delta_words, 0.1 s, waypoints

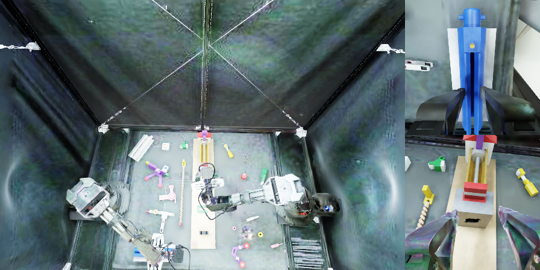R 40 1091 338, -8 52 85, 99 -6 13, 50. L -185 1130 -18, -11 99 1, -3 1 -100, 21. Camera 1216, 2 89 45, 100 -2 0

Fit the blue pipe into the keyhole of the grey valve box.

R right 8 down 4 away 1 tipnear 8 ccw 4 tipright 2 open 1 L right 16 up 15 away 18 tipnear 5 ccw 8 tipright 3 close 21
